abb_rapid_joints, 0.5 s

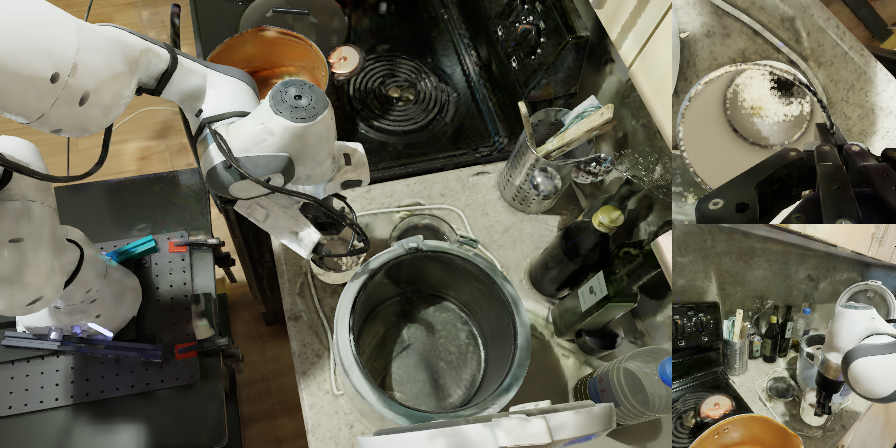R joints 9 -11 -7 -156 -6 146 -37, 401 17 103, 1 -3 -100, -67 74 -3, 4. Camera 361 -405 989, 8 43 -90, 98 -18 0
MoveAbsJ [9.3,-11.3,-6.8,-155.8,-6.2,145.6,-36.5], vmax, fine, tool0;
g_MoveTo 3.9;

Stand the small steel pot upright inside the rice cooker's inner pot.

MoveAbsJ [9.1,-31.2,-2.5,-144.4,-4.3,114.5,-26.9], vmax, fine, tool0;
g_MoveTo 0.2;
